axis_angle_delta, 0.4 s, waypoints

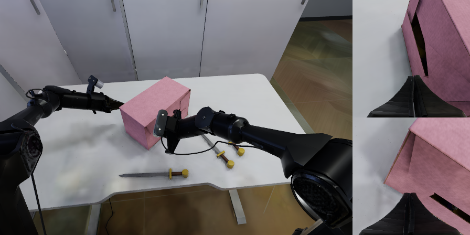R 354 17 96, 39 59 -71, 92 -24 30, 0. L 497 172 106, 34 -77 -55, -78 -55 29, 0. Camera -15 -10 607, 65 -5 -76, -7 -100 0

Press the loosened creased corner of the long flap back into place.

right position: 0.5 0.6 0.0; rotation: -0.53 0.73 0.43 0.6
left position: -0.9 -0.6 0.0; rotation: -0.28 0.24 0.93 0.3
